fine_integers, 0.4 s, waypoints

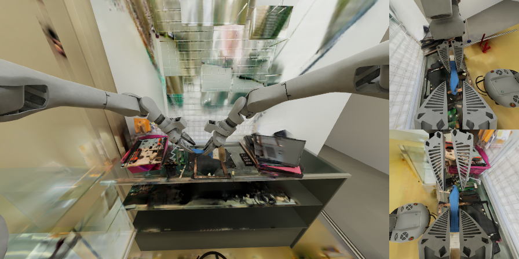R 601 -29 175, 25 46 -85, 97 -12 21, 26. L 599 48 207, 16 -62 -77, -93 16 -32, 47. Base. Camera 52 26 572, 91 1 -41, 0 -100 -2
60055,-2891,17515,-20946,-19526,-7693,2555,59857,4767,20698,16540,-21811,9119,4669,0,0,0

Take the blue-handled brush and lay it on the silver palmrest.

60050,-2888,17523,-20953,-19516,-7691,0,60383,2841,18288,16540,-21811,9119,4853,-5,1,0
